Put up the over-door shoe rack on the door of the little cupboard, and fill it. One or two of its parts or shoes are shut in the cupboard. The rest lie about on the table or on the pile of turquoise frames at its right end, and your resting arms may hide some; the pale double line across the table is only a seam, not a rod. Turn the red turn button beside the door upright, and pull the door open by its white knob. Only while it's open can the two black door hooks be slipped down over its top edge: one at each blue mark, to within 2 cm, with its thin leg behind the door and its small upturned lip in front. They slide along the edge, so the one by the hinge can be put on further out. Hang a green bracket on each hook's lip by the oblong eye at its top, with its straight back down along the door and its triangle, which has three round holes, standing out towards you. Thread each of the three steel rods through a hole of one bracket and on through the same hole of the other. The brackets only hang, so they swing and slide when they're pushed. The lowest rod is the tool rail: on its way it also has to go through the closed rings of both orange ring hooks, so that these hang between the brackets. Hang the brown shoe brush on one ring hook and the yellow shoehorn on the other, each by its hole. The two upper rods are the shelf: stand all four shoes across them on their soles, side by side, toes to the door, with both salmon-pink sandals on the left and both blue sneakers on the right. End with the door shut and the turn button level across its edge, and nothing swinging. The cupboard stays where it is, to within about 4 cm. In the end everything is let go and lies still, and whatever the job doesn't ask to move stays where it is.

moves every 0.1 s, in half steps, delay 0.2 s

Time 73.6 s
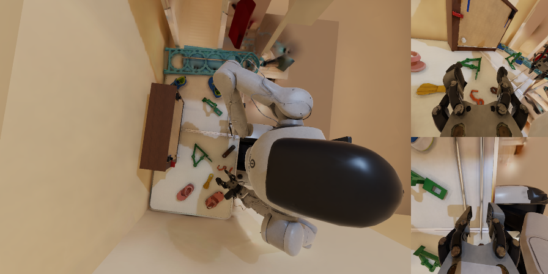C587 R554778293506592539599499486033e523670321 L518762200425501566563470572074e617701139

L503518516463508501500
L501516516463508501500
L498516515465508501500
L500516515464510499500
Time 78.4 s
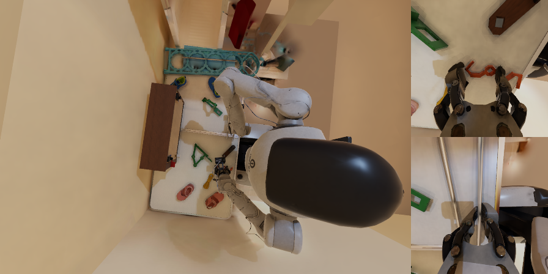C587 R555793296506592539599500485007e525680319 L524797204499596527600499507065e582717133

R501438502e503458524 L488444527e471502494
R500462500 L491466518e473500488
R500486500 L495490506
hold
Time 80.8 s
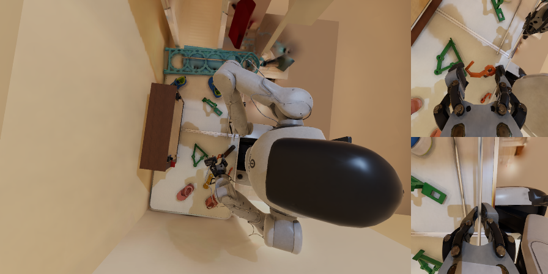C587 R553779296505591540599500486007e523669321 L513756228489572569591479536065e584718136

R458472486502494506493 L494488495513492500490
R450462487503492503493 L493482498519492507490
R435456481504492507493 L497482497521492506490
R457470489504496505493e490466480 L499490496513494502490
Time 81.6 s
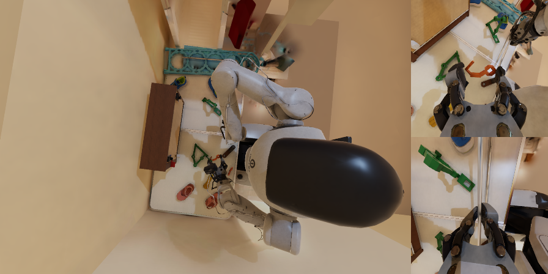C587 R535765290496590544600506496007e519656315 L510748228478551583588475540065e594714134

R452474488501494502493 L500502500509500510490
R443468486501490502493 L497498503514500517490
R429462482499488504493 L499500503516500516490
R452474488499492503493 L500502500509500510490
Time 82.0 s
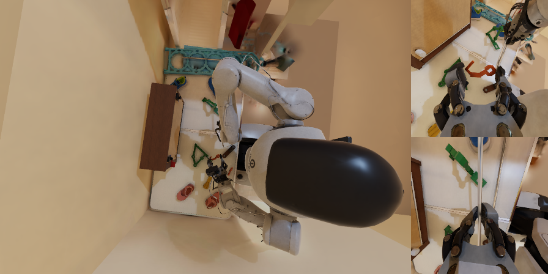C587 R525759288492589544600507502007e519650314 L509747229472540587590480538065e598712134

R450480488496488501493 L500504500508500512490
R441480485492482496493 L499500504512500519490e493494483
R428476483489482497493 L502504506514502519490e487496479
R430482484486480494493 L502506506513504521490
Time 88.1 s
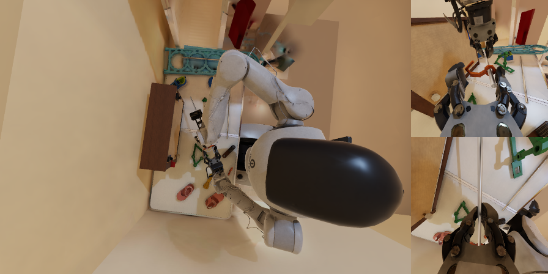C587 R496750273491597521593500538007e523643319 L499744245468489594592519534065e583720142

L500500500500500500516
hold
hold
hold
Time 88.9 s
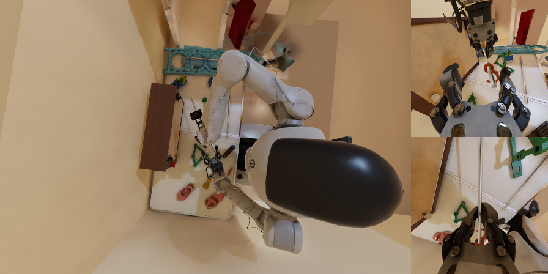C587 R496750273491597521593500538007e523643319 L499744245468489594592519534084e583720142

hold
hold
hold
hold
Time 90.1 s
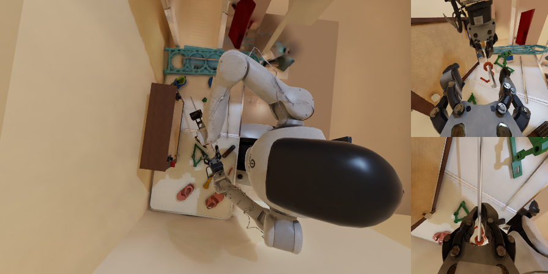C587 R496750273491597521593500538007e523643319 L499744245468489594592519534084e583720141

L524492444498498501500
L528492430
L521492454
L526514462489496497500
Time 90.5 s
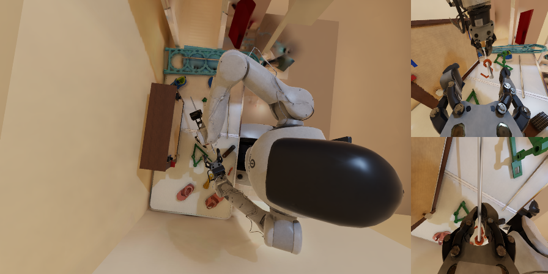C587 R496750273491597521593500538007e523643319 L502742238467490594592519534084e587718137

L537530459480490496500
L537532459480490496500
L538540469477490495493
L538552473471486494493
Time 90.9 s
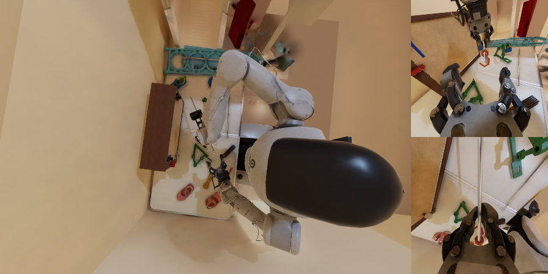C587 R496750273491597521593500538007e523643319 L508746229463499593591521537084e594712130

Re502512506 L531538484480490496495
R509496503494486495493e515510529 L532536482479490494500
R523494505486474490493 L535548476470488493500
R518494505489484493493 L531532484481492493500
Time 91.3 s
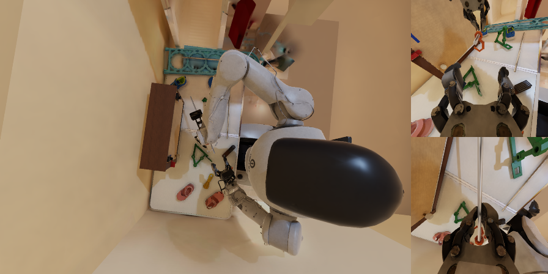C587 R496750274491597521592500540007e523644320 L514755224455516588588525540078e602706128

R515492508492484494493 L526528481481494491500
R521490508486474490493 L530542474469494489500
R524490511484472488493 L537542470465494484494
R524488511484472488493 L534536468467496481494
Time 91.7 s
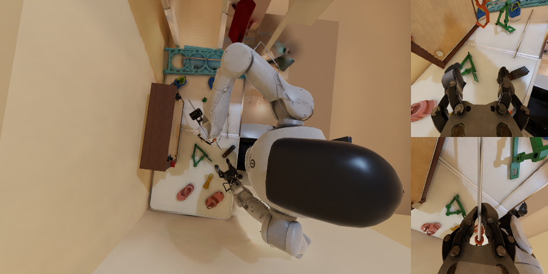C587 R500749275495599512584497555007e528644328 L520764219452535580587527541078e608701127

R524490509486470490493e529488526 L532528469469500481495e510478486
R521492508489468491493e522484518 L528526468470502478500
R517492515493466492493 L526522469472502477500
R516494512493468492493 L521518468472502477500
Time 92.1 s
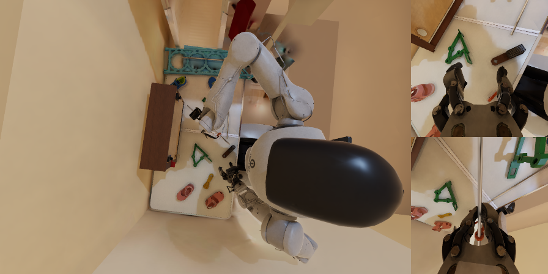C587 R505747276502600500569498573007e535644336 L527773212457560568590524536072e612696126

R514496512496468493493e505468494 L520516471471504476500
R511494513496466495493e500464487 L516512472473504475500
R509494514499464496493 L510512472474504477500
R506496513499468496493 L509512474475504481500
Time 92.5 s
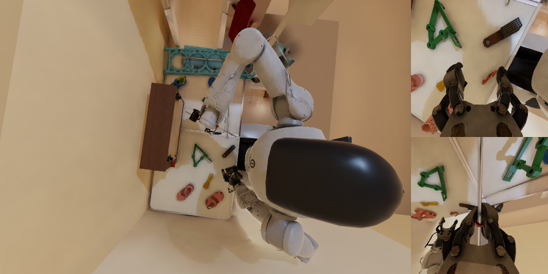C587 R508746278508600496548499588007e537640337 L533778204473580553595513529072e613697127

R502498508499480498493 L502504487486502490500
R499498509502484499493e489456466 L503504491488502489500e480516498
R500498506502482499493e485450459 L508508485485502486500e473518496
R498498515504482499493 L504506486486504490500
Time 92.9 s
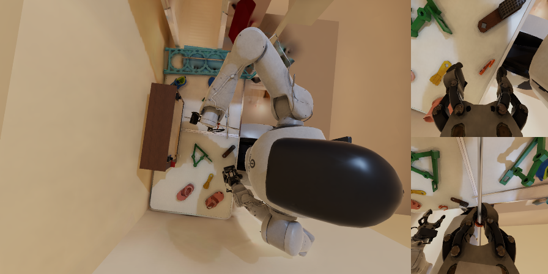C587 R510746279511599496529500596007e537635334 L536781199485590540597505526072e611701131

R499498511502486499493 L505504490491504490500
R498498507500494500493 L503502497496502495500
R500498506500482500493e493472473 Le481502481
R503500510501468497493e491468465 Le480498475
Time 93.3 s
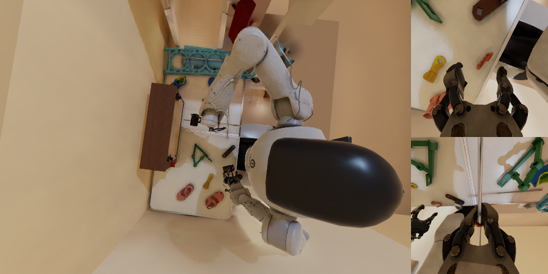C587 R510746280512599498518500598007e535629328 L538782196493594532597499523072e608704131

R503498516504464499493
R502498514502466499493
R504498511502464499493
R506498511501464497493
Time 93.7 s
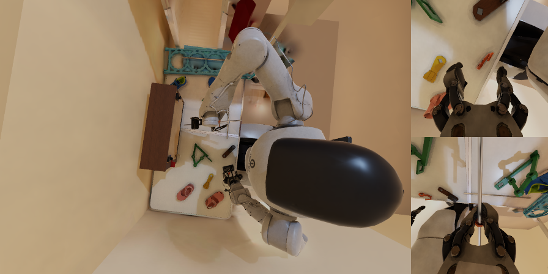C587 R511746281513599500497500600007e534625324 L538782196493594532597499523072e605704128

R502498508501480497493 Le491500490
R500498506 Le491500490
R497498505
R497498503
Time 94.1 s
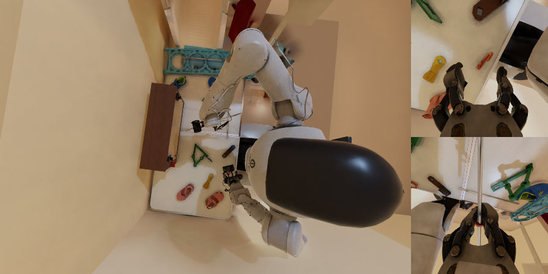C587 R511746282514599503478500597007e533623321 L538782196493594532597499523072e605704128

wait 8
R495502504497486505493 L498520501
R490502507494470508493 L496540501
R490502507494466508493 L496548501
R490502507494466508493 L497548503
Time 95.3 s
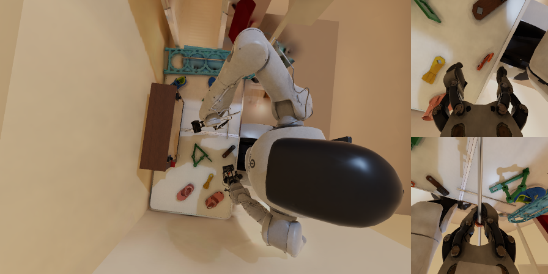C587 R510746283511599503470500595007e534622321 L537785196493594532597499523072e604705127

R490502507494466508493 L486528509
R492502507494466508493 L475510512
R492502507494466508493e512502517 L467500517
R492502507494466508493e513504521 L469500516
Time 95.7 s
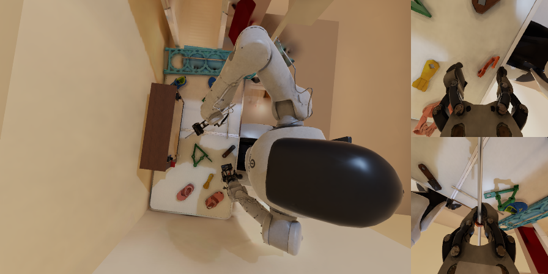C587 R507746284504600501447502584007e535620321 L536793196494595532597499523072e601707129

R494502506492470509493 L481478519500490500500
R495502504492476507493 L491460518500482500500e510502512
R497502505495480504493 L497456518503482501500e515496508
R499500503497490503493 L501474508501492502500
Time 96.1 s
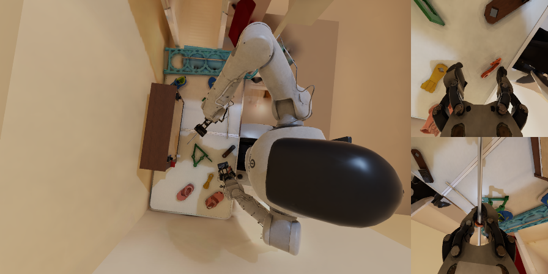C587 R505746286498600497428501569007e537620324 L531790199492595531596499528072e599711133

R495500504494484506493 L502490506
R495502504490470509493
R496502508488468510493
R499502509487470511493
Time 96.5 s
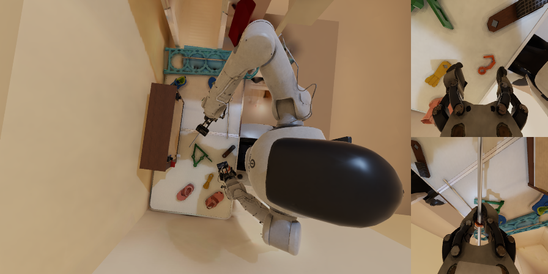C587 R504746286495600492418500558007e539620326 L531786200490595530594499533072e600710134

R499502511485470511493e530514541
R501504510485472511493e533520544
R499504511483474512493
R499502511481472512493
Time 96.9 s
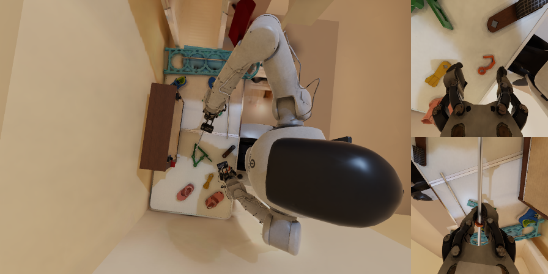C587 R504747288490598481407497536007e544622332 L531786200490595530594499533072e601710134

R500502513481472512493
R500502513481474512493
R499502509489486506493
R499500504
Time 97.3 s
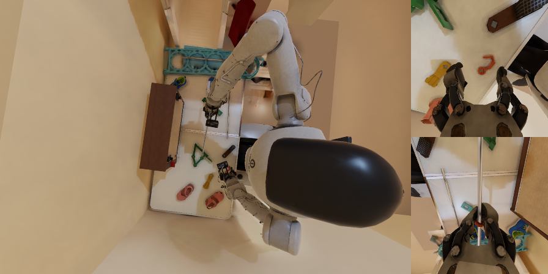C587 R504747290487593466402492515007e550625339 L531786201490595530594499533072e601710134

hold
hold
hold
hold
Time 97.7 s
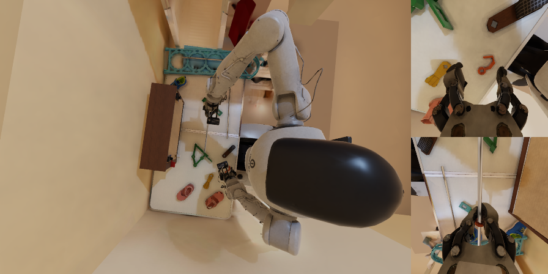C587 R504747292487592463401491512007e551627340 L531786201490595530594499533072e601710134

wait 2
L507510502504488501500
L513522502507478502500
L523532499506476500500
L525534498507474502500
L518540498504482501500
L515548495501492497500
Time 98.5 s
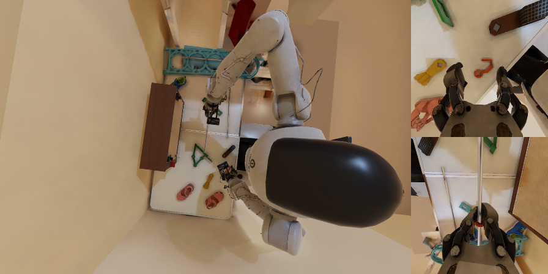C587 R504747292487592463401491512007e551627340 L532790202482593533588500547072e606708135

L505534496
L501520497
L498508501500500500465
L498504501500500500465
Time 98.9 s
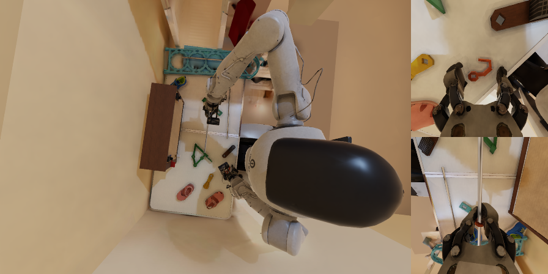C587 R504747291487592462401491512007e551627340 L535797201481592534585499552072e608707136

L498502501500500500478
L499502498500500500483
L499502498500500500484
L499502498500500500484
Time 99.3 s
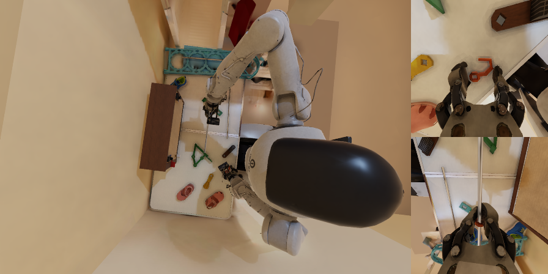C587 R504747291487592462401491512007e551627340 L535797201481592534585499553054e608707136

L492476502
L485450505
L471438513
L466440517
L475462512
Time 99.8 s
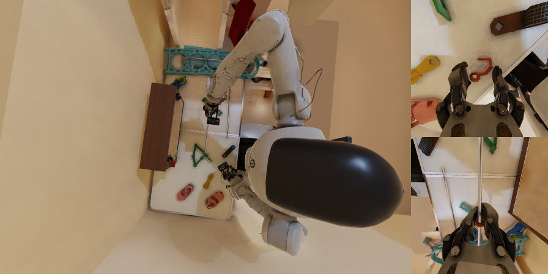C587 R504747291487592462401491512007e551627340 L533791202481592533585498552052e608707137

L487486504
L497500497
L497500497
hold
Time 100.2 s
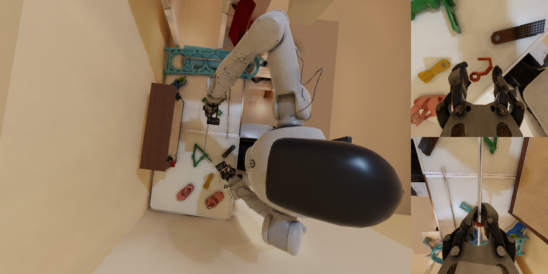C587 R504747291487592462401491512007e551627340 L530785204481592534585498553052e607709139

hold
L482490502510492493505
L468480504520484483500
L454476502524480482500
L454478500524480484500
L458480499524482484500
L462480499524482482500
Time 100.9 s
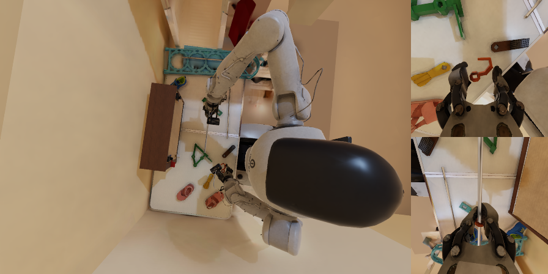C587 R504747291487592462401491512007e551627340 L525781206488588546578480559052e604712142

L466482498524480482500
L466482500526480481500
L473484500525480480500e474510491
L475486500523480480500e476506484
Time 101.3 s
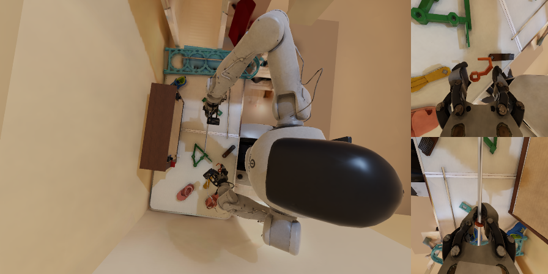C587 R504747291487592462401491512007e551627340 L519776208492579561566458563052e600715145

L479488498522482483500
L480488502524482482500
L481486506525480480500
L481486506522480478500e483502485
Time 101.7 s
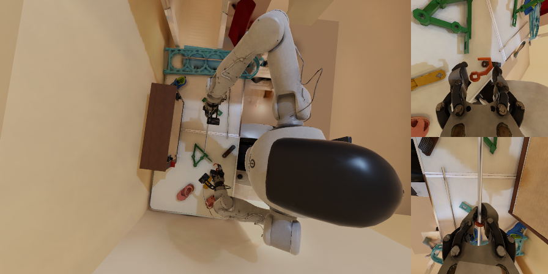C587 R504747291487592462401491512007e551627340 L515772209493567574550438561052e596717144

L480484509522482476500e478502478
L482488508519484475500
L481484512519484475500
L478482515521482474500
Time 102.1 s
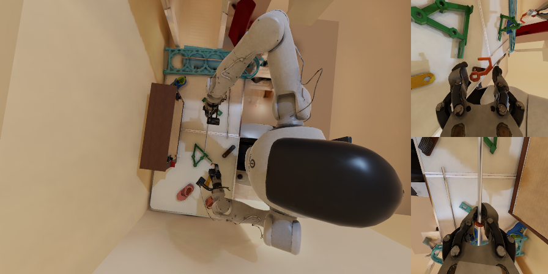C587 R504747291487592462401491512007e551627340 L512768212492554584530421554052e593718143

L476482516521482472500e479504492
L476482518518484471500e477502486
L480486517514486472500
L479482521517486474500
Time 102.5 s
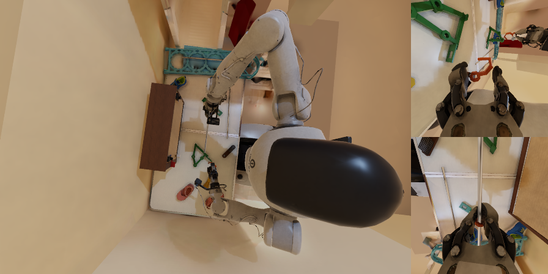C587 R504747291487592462401491512007e551627340 L508764216491542590507410543052e590719145

L478480522518484471500
L473480521518484471500e482506504
L473480521518484471500e483504499
L479484519516486470505
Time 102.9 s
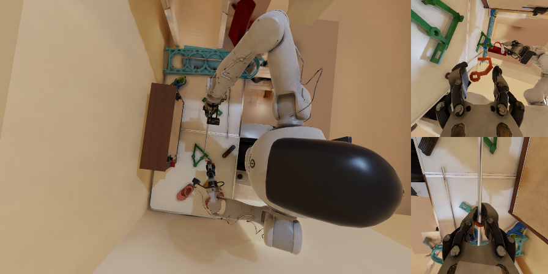C587 R504747291487592462401491512007e551627340 L504759221488532594483406530051e587721147

L478480522518486471500
L476480522518484471505
L500500500500500500500
L500500500500500500505
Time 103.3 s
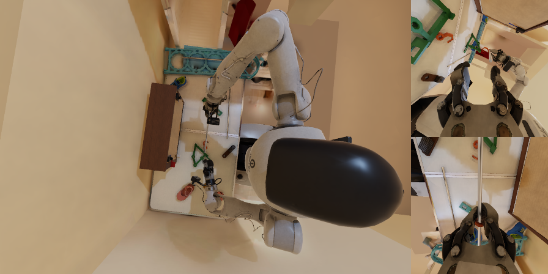C587 R504747291487592462401491512007e551627340 L500754226484523596461409515044e585722150

L496498501502496493500
L497498505503498495506
hold
hold
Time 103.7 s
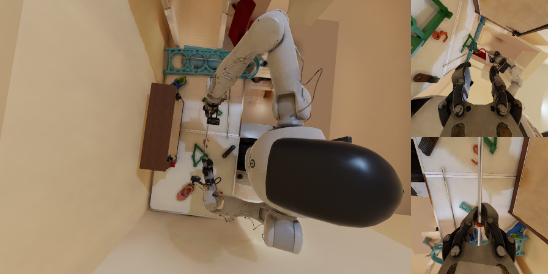C587 R504747291487592462401491512007e551627340 L499753226483522596458410513039e585722151

hold
hold
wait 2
R504486526 L494502506501496489514
R506474553 L490504514500494479500
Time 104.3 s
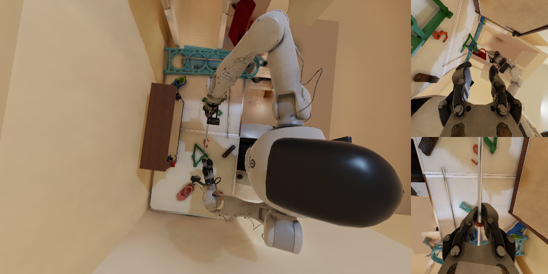C587 R504747291487592462401491512007e552626341 L499753226484522596458410513038e585722152

R502468565 L487504519500492479495
R499476570 L486504521501492477488
R501486575 L486506521500492473491
R501494563e537506518 L488502516500494479500
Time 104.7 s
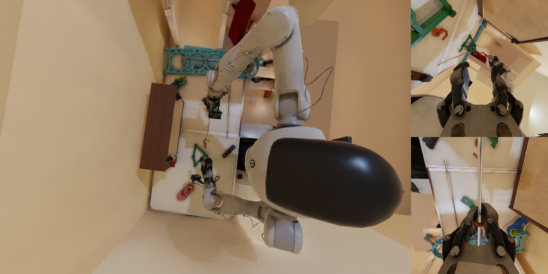C587 R506743300488592462401492511007e558624343 L497754229482525595445417511043e584723154

R501494563e535508516 L489502518502494479500
R503492568 L486506521500492475500
R501494563 L487502519500494479500
R498498532 L487504519499492477500
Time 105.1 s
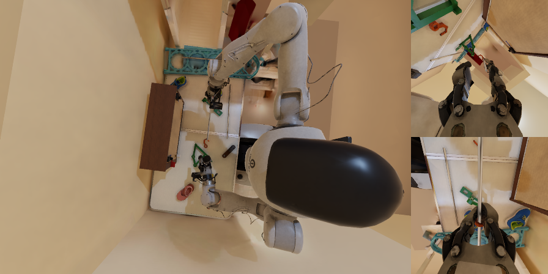C587 R507741313488592462401492511007e565625346 L495755232482528594430429508038e581724158

R497498509 L486510523497490470500
R497498503 L487514525494490466500
R497498503 L488516523490490468500
R499500503 L492522521485490471500
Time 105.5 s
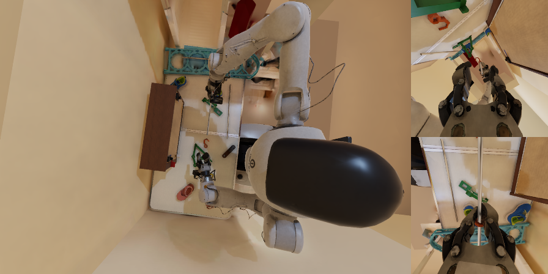C587 R508741318487592462401491512007e567625346 L493757237483534593416445505038e578725162

L508544518472494465500e422484361
R499498503 L521558521463494461500e421484397
R499498503 L529568518456496459500e424484434
R499500503 L534570514453498463500e433490467
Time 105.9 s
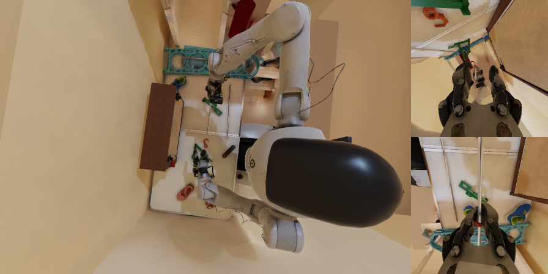C587 R508741318487592462401491512007e567625346 L489758241481541589409458500038e571724153

L535564512451500471500e442494495
L530556509454502479500e454500519
L524546511461504483500
L516534512469502487500
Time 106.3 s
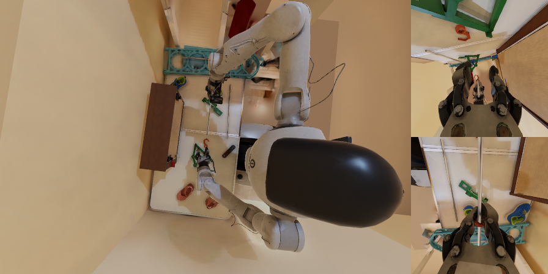C587 R507741318487592462401491512007e567625346 L494770243491568573402480506038e561723148

L514526510476500491500
L511522509481500493500e461492502
L506514506488500495500e456488480
L503514495487502498500
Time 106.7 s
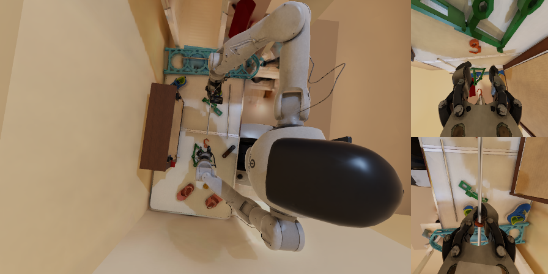C587 R507741318487592462401491512007e567625346 L498777244498582557401491510038e556724156

L504514499489502497500
L508514504488500495500e466490498
L506514505488500495500e458486492
L503516497487502498500
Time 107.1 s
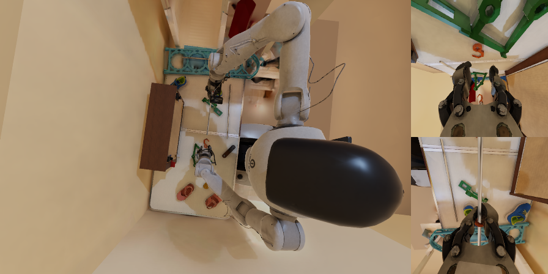C587 R507741318487592462401491512007e567625346 L499780245501587550401495511038e550722155

L504514499489500497500
L505508503493500498500e480492502
L501502504e482492495
L497502497
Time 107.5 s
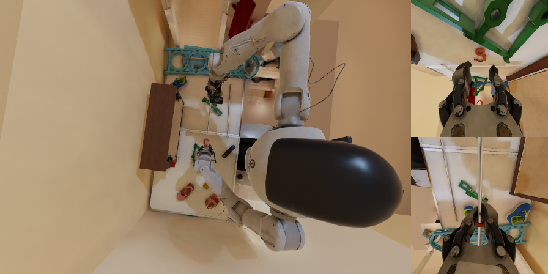C587 R507741318487592462401491512007e567625346 L500783245503590543401498511038e545721155

hold
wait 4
L501530504
L501558510
L504546507
